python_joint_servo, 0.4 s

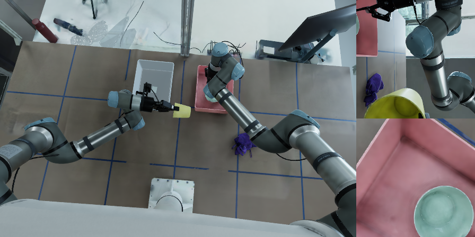R joints 54 -29 49 -89 126 100, 712 -195 126, -13 3 -99, -86 -49 10, 26. L joints -43 -132 -72 -200 -124 -116, 466 -1 348, -4 -98 -19, -2 -19 98, 4. Camera 174 -28 1313, 24 1 -97, 6 -100 0
right.servo_j([0.946, -0.502, 0.853, -1.545, 2.191, 1.742])
right.gripper.move(0.026)
left.servo_j([-0.752, -2.311, -1.253, -3.498, -2.159, -2.023])
left.gripper.move(0.004)

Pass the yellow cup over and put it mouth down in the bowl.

right.servo_j([0.976, -0.919, 1.345, -0.919, 2.423, 2.054])
right.gripper.move(0.059)
left.servo_j([-0.729, -2.337, -1.220, -3.555, -2.114, -2.050])
left.gripper.move(0.000)
